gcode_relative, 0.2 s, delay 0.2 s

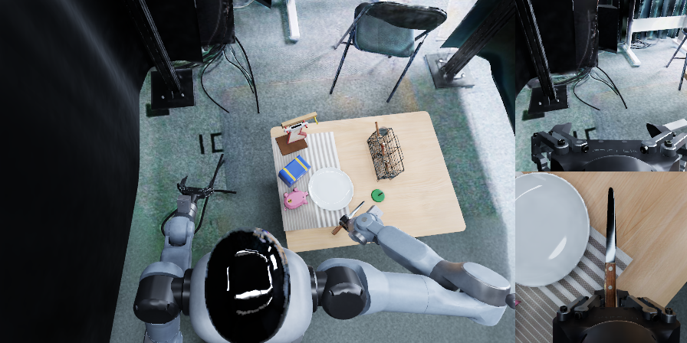R 226 -389 50, 17 3 -98, -72 -68 -15, 16. L 431 211 118, 82 -12 -56, -15 -99 -1, 103. Camera 33 -9 1393, 31 -2 -95, -2 -100 1

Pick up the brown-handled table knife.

T1 G91 G1 X14.4 Y-32.4 Z-2.5 A-0.8 B5.0 C11.0 S0.0
